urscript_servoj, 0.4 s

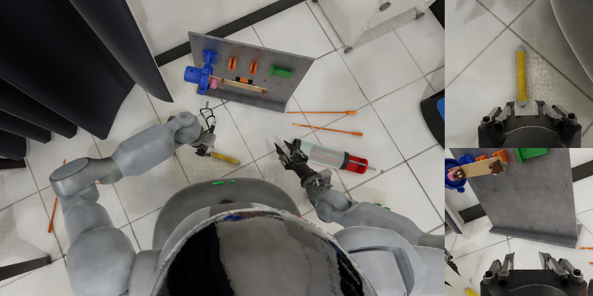R joints -81 27 -16 107 59 22 13, 325 -213 204, 79 37 -49, 24 -92 -30, 40. L joints 24 -58 48 -82 16 23 58, 332 54 85, -10 -24 -97, -93 37 1, 32. Camera 123 19 1268, 18 -1 -98, -6 -100 0
servoj([-1.4129, 0.4670, -0.2784, 1.8638, 1.0329, 0.3867, 0.2346]) # right
rq_move(149) # right
servoj([0.4121, -1.0050, 0.8338, -1.4302, 0.2791, 0.4068, 1.0055]) # left
rq_move(171) # left

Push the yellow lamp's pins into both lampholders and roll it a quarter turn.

rq_move(146) # right
servoj([0.4428, -1.0785, 0.8460, -1.3088, 0.2929, 0.3628, 0.9525]) # left
rq_move(174) # left
